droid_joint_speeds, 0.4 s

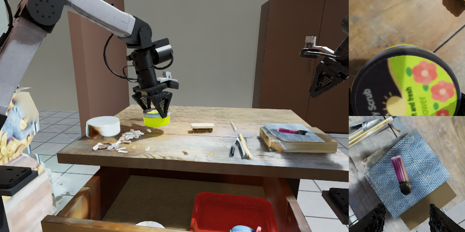R joints -7 80 65 -62 -26 -61, 285 -358 163, 26 41 -87, 84 -55 -1, 43. L joints -41 122 100 -55 4 1, 345 92 71, 11 -19 -98, -68 -73 6, 88. Camera -409 -67 287, 95 12 -29, 13 -99 0

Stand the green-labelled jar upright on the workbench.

[0.00, 0.00, 0.00, 0.00, 0.00, 0.00, 0.53, 0.03, 0.10, 0.15, -0.05, -0.01, -0.04, 0.21]
